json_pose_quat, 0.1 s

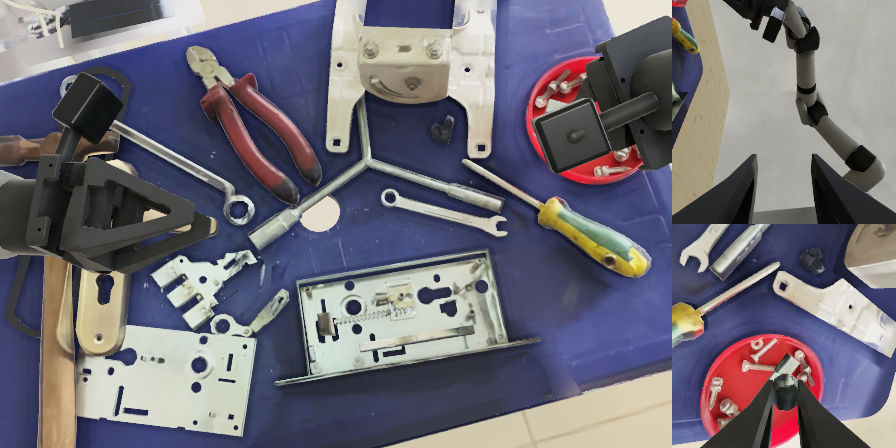R 559 -134 95, 22 38 -90, 83 42 37, 15. L 425 175 187, -1 -100 9, 0 9 100, 34. Camera 292 30 674, 26 7 -96, 5 -100 -6
{"right": {"position": [0.559, -0.134, 0.095], "rotation": [0.001, -0.493, -0.841, -0.223], "gripper": 0.015}, "left": {"position": [0.425, 0.175, 0.187], "rotation": [0.738, 0.674, -0.004, -0.003], "gripper": 0.034}}

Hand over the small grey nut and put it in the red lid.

{"right": {"position": [0.578, -0.146, 0.085], "rotation": [-0.066, -0.467, -0.862, -0.185], "gripper": 0.000}, "left": {"position": [0.426, 0.175, 0.189], "rotation": [0.736, 0.677, -0.004, -0.004], "gripper": 0.035}}
